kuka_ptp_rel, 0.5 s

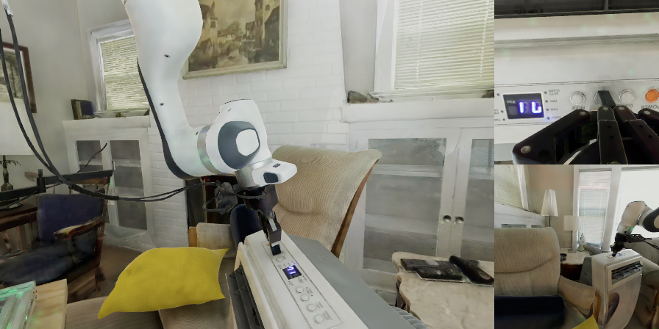R joints 2 23 -2 -135 -27 170 50, 561 12 247, 23 -9 -97, 39 92 0, 0. Camera 204 -437 532, 52 84 -14, 85 -53 -1

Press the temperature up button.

PTP_REL {A1 -4.23, A2 -4.57, A3 1.72, A4 -3.64, A5 1.00, A6 -0.54, A7 -3.72}
